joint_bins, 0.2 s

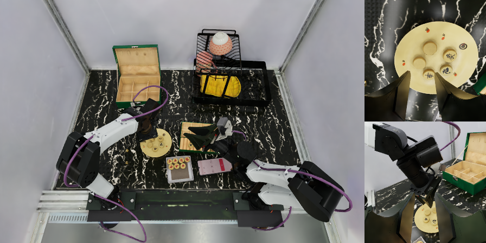R joints 47 67 14 72 -11 17, 207 -22 245, 49 81 31, 87 -45 -20, 31. L joints -32 91 60 -45 -14 -47, 268 163 65, 34 9 -94, 30 -95 2, 37. Camera -163 -6 950, 51 1 -86, 0 -100 -1

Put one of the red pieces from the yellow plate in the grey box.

128 126 128 125 128 128 95 128 128 128 128 128 128 112
